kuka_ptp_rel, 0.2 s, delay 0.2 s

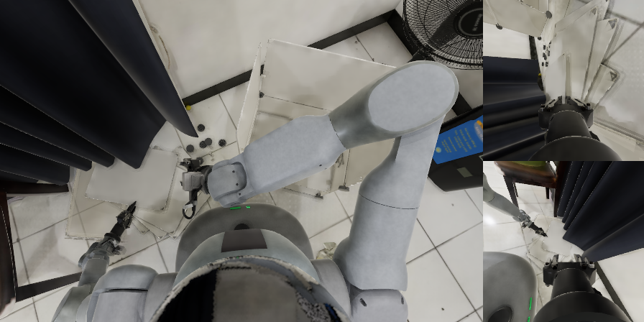R joints -120 -84 91 125 110 -24 27, 296 190 475, 26 55 -79, 96 -2 29, 51. L joints 80 -50 -16 -32 73 -31 -54, 243 514 48, 84 -28 -47, -47 10 -88, 11. Camera 136 5 1243, 24 -1 -97, -4 -100 0

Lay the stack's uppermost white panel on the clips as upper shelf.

R: GRIP(49.7)
L: PTP_REL {A1 7.26, A2 -1.98, A3 -3.40, A4 -8.53, A5 -4.00, A6 4.77, A7 2.55}
L: GRIP(0.0)
